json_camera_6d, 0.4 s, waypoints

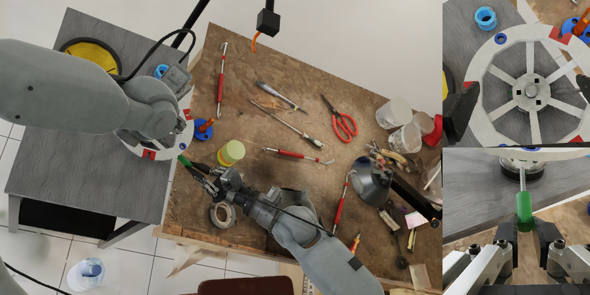R -78 47 1010, -83 -46 32, 56 -68 47, 16. L -139 -90 910, -10 -8 99, 72 68 13, 89. Camera 926, 44 -32 -84
{"right": {"position": [-0.078, 0.047, 1.010], "rotation": [-0.004, -0.572, -0.820, 0.562, -0.679, 0.472], "gripper": 0.016}, "left": {"position": [-0.139, -0.090, 0.910], "rotation": [0.684, -0.729, 0.010, 0.722, 0.680, 0.130], "gripper": 0.089}}

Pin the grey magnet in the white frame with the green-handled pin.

{"right": {"position": [-0.084, 0.034, 1.010], "rotation": [-0.020, -0.565, -0.825, 0.562, -0.689, 0.458], "gripper": 0.000}, "left": {"position": [-0.139, -0.090, 0.910], "rotation": [0.684, -0.729, 0.010, 0.722, 0.680, 0.131], "gripper": 0.090}}
